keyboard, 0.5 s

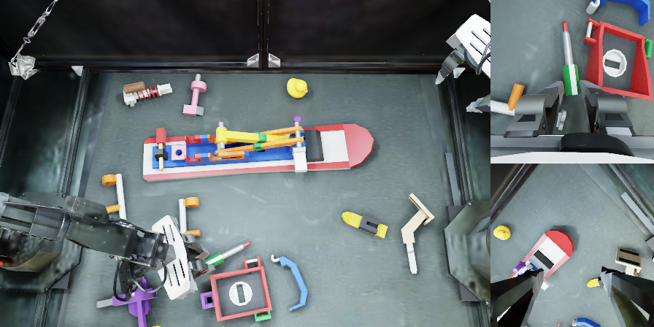R 312 574 328, -11 98 18, 70 20 -69, 54. L -106 815 95, 47 88 -6, 36 -25 -90, 19. Camera 849, -4 94 35, 100 4 0

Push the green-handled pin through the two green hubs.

R> a54 f26 w12 k4 e4 j7 L> d21 r31 w9 q8 j5 x19
